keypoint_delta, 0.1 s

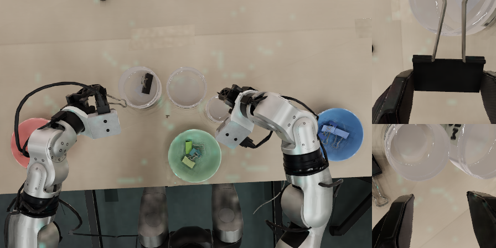R 95 608 40, -25 95 17, -81 -30 50, 42. L -197 617 44, 25 83 50, 3 51 -86, 50. Camera 722, -1 100 -2, 100 1 0

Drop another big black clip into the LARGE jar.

R527517489567494505543522488 L517516492529442577514483498
